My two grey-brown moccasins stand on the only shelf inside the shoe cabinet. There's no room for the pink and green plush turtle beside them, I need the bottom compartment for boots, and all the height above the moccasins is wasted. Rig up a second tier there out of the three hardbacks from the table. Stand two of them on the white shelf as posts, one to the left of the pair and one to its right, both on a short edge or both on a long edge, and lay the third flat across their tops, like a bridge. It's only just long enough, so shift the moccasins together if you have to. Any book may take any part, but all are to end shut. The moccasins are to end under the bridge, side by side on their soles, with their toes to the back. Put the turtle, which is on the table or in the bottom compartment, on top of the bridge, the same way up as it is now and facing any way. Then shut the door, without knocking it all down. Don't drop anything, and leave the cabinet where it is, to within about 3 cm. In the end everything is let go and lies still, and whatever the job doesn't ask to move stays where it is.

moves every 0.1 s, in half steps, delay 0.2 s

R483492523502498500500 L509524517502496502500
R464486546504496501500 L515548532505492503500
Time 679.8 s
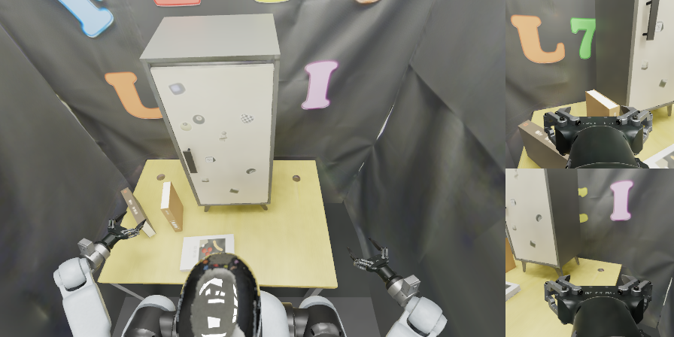C551 R595733346466524591594500535102e569746218 L369733379534531589593503463102e382748238

R451480555506494501500e524498511 L527558534507490503500
R451480555506494501500e527492508 L527554534508488503500e541520490
R449482552504494499500 L532556528508488503500e546518483
R449480554506494501500 L533562519506488501500
R447478552506494501500 L536564511508486499486
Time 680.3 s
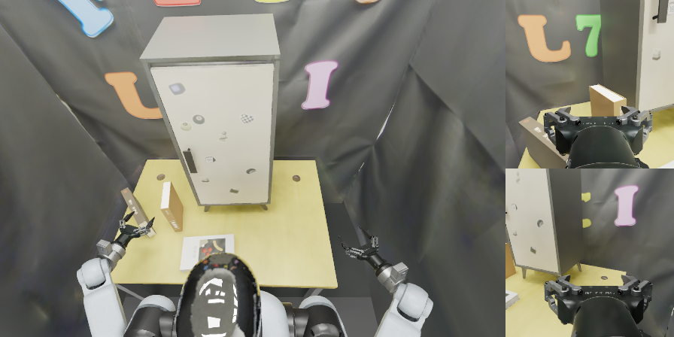C551 R587729357464520591593500537102e573746221 L372745387524527593596509473102e391753237

R449478552506496501500e529496518 L537560505510484501486
R447476550506496501500e534490513 L538560499510482499478
R442482547504494499500 L538560497510482497485e561498461
R442478547504494501500 L540560494511478494485e557490458
R444476546506496501500 L541566492511474492491
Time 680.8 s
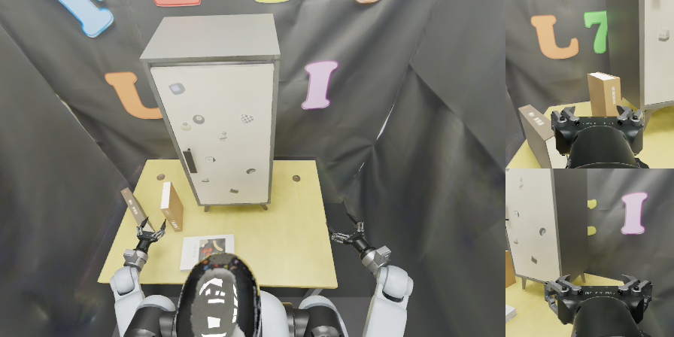C551 R575724371461514591592499539102e578747227 L379761389509519598599511489082e411758232

R444476544506496501500e534492525 L541558490511478490495
R442476543506496501500e542484522 L533542489509482491500e531490477
R439480541504496499500 L524534484507484493500e506484471
R437476539504496501500 L531538479507486493500
R437472537506496501500e532494538 L518526487503492495500
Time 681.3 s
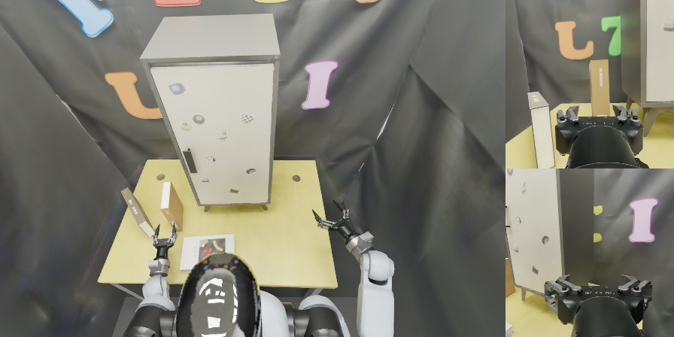C551 R562718382459510591591498541102e585747235 L387772388490509599599505510071e424756225

R437472537506496501500e537488535 L508514497e462490485
R434476534506496501500 Le435486483
R434474532506496501500 L506502499
R434474530506496501500e527494545 L506502499
R434472530506498501500e533486546 Le450488493
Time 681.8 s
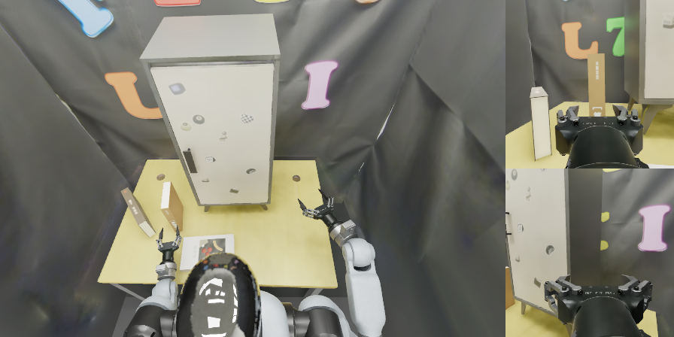C551 R547712392458505590590498543102e591747246 L390776386485507599599503515071e421754221

R431476524506496501500 Le428482490
R428472520506496501500 L506504499
R430472520506498501495 L504502499
R428470518507498503495e514494555 Le433480496
R428472516507498503493e518490554 Le419476498
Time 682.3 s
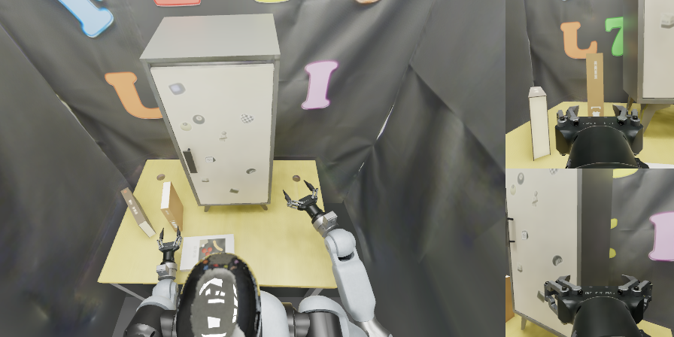C551 R532706400457500590590496543102e594748258 L390776386485507599599503514071e414752220

R427474511506498501495 L504504499
R426472509507498503493
R426472507505498503495e490506558 Le450482501
R426472505505498503492e494500559 Le442480502
R425472499506496501494
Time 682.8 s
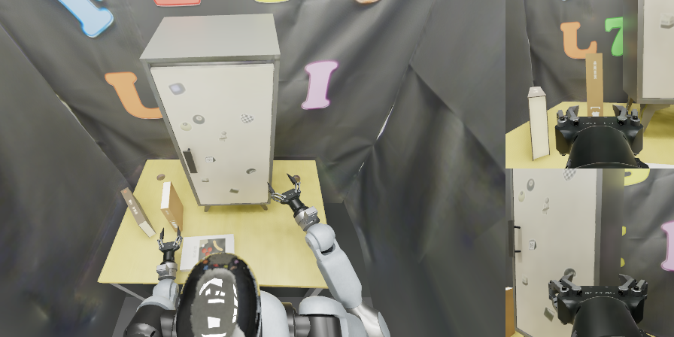C551 R515700404457494590590497543092e592750272 L390776386485506599599503515071e407750220

R425474499507498503491
R425474499505500503494
R423474497505498503491e474504560 Le466488503
R425472497505498503493e481496561 Le468488503
R425478497505498503490
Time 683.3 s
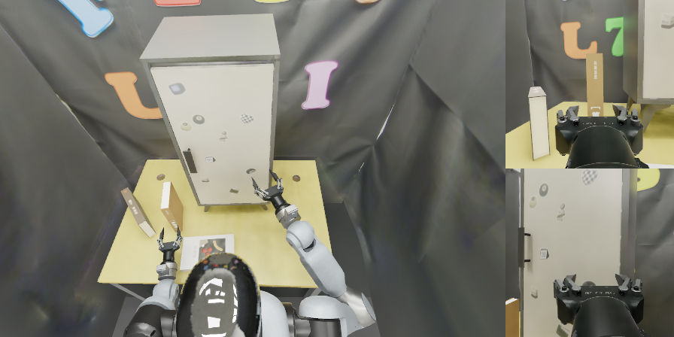C551 R497693405458489590591497542080e585753286 L390776386485507599599503515071e401748220

R425480499505498503493
R425484499502500502489e458502557
R425484499502500502492e460494560
R421486497504498501490
R425488499502500502493 Le484494502
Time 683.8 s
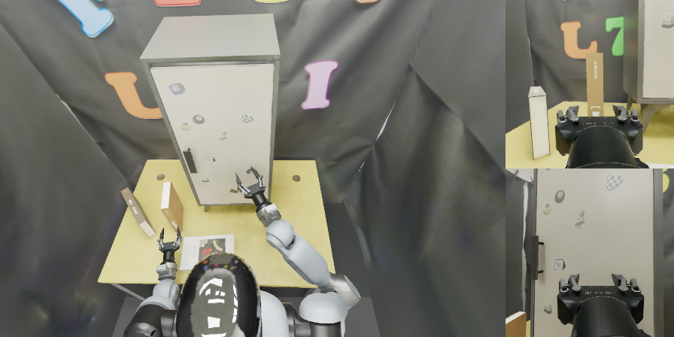C551 R481688405459485590591498542067e577754299 L390776386485507599599503515071e398747221

R425490499502500500500 Le484494502
R423490497e460484556
R425496497502502502500e464478556
R424492493
R420498489502502500500
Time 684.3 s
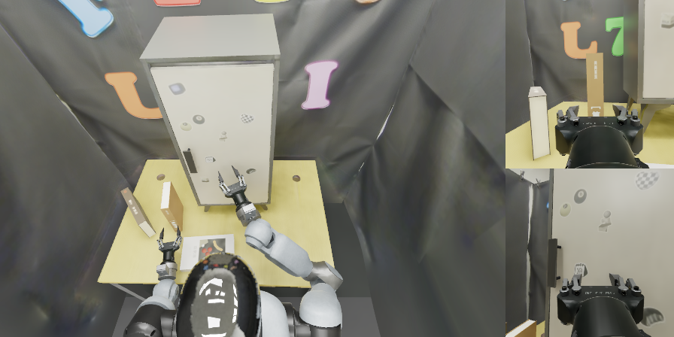C551 R461685404460483590591498541057e563753312 L390776386485507599599503515071e396746221

R424496491
R426500488500502500500e452478543
R440498490500504502500e464472546
R450494491
R458498492500502500500
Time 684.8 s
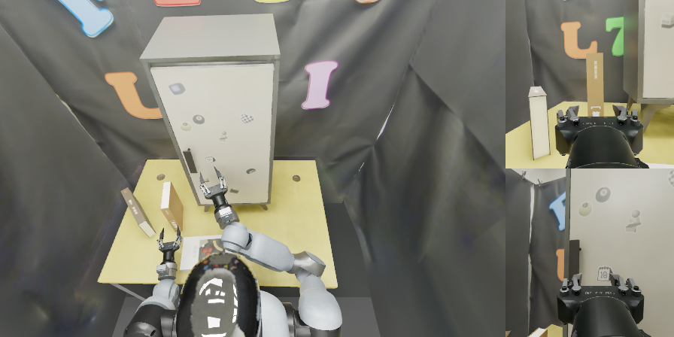C551 R444684402463481591593499538057e549750322 L390776386485507599599503515071e395746221

R469498494e478476529
R471498494500502500500e489468536
R486494498
R485498496
R488498498500502500500e498472529
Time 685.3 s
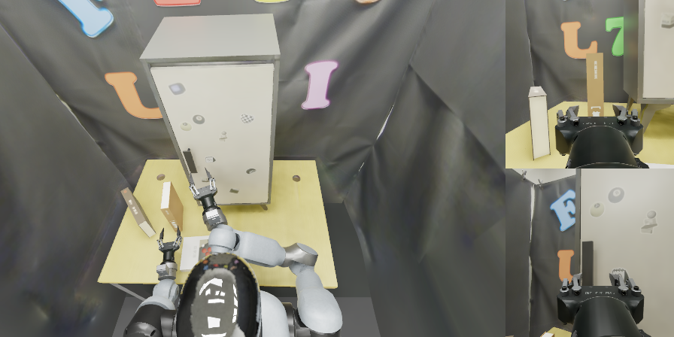C551 R436683401465481592593499536057e543745328 L390776386485507599599503515071e395746221

R486498498e499462538
R488494498
R490500497500502500500
R488500498e494470525
R487498496e498462531
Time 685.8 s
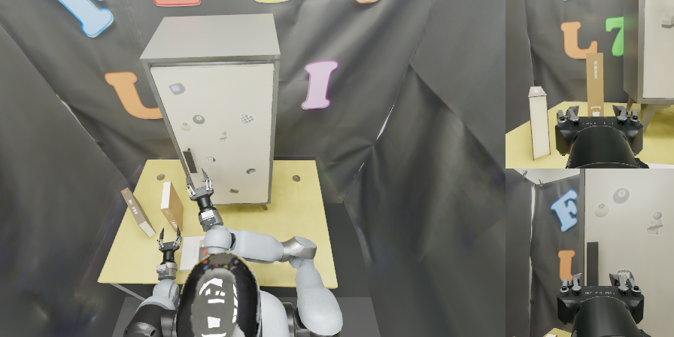C551 R433682400466480592594499534057e543740334 L390776386485507599599503515071e395746221

R494494501
hold
hold
hold
hold
